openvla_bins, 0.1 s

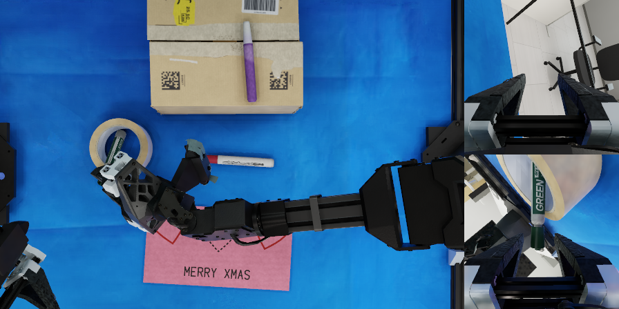R -215 44 767, -79 -29 54, 24 67 70, 39. L -258 242 635, 68 65 34, -18 60 -78, 40. Camera 851, 2 -3 -100

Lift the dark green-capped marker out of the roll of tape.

128 128 128 128 127 128 162 128 128 128 128 128 128 184
